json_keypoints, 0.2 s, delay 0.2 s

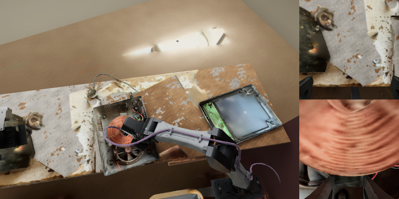R 254 10 66, 13 18 -97, 79 -61 -1, 32. L 274 445 298, 45 -1 -89, 1 -100 2, 90. Camera 5 -1 951, 46 -7 -88, -14 -99 0
{"right": {"points": [237.9, -11.7, 183.3, 233.0, 26.1, 66.6, 274.1, -5.6, 66.2]}, "left": {"points": [220.2, 445.7, 405.0, 275.0, 389.8, 298.8, 273.7, 499.4, 297.0]}}

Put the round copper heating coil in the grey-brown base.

{"right": {"points": [233.3, -9.7, 169.4, 240.1, 15.0, 51.7, 256.1, 3.0, 51.8]}, "left": {"points": [220.1, 445.7, 405.0, 274.9, 389.7, 298.8, 273.6, 499.3, 297.0]}}
